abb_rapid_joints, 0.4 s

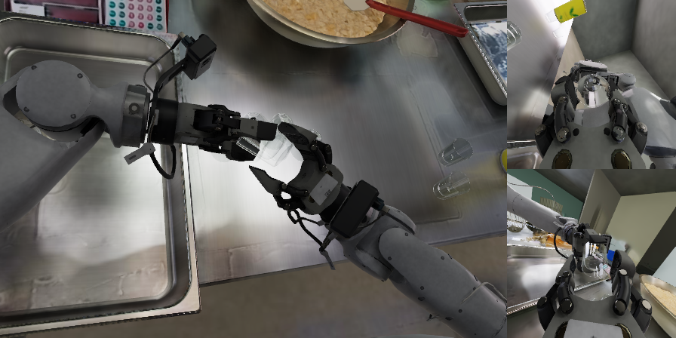R joints -73 -52 45 -110 -81 -3 -26, 375 21 251, 47 80 38, 72 -59 37, 67. L joints 37 -46 -32 -86 -53 -20 -62, 391 33 253, -13 -99 -1, -25 2 97, 52. Camera 151 196 704, 37 -29 -88, -11 -96 26
T_ROB_R: MoveAbsJ [-73.1,-52.4,44.8,-109.6,-81.0,-2.6,-26.5], vmax, fine, tool0;
T_ROB_R: g_MoveTo 66.7;
T_ROB_L: MoveAbsJ [36.8,-46.0,-32.4,-86.1,-52.6,-19.6,-62.1], vmax, fine, tool0;
T_ROB_L: g_MoveTo 51.5;

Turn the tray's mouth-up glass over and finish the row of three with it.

T_ROB_R: MoveAbsJ [-72.5,-53.0,44.6,-109.2,-80.9,-2.8,-25.8], vmax, fine, tool0;
T_ROB_R: g_MoveTo 49.4;
T_ROB_L: g_MoveTo 45.4;
